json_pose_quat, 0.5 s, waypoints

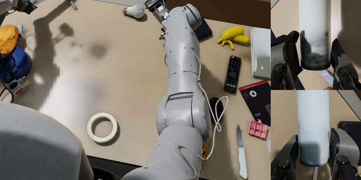R 676 -264 78, 63 7 -77, 59 -69 41, 38. L 660 301 88, 63 0 -78, -51 -75 -42, 38. Camera 36 -204 846, 40 4 -92, 16 -99 3
{"right": {"position": [0.676, -0.264, 0.078], "rotation": [0.099, 0.863, 0.378, 0.321], "gripper": 0.038}, "left": {"position": [0.660, 0.301, 0.088], "rotation": [0.118, -0.882, 0.333, -0.313], "gripper": 0.038}}

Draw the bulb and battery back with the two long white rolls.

{"right": {"position": [0.666, -0.256, 0.035], "rotation": [0.098, 0.862, 0.384, 0.317], "gripper": 0.000}, "left": {"position": [0.660, 0.302, 0.088], "gripper": 0.000}}
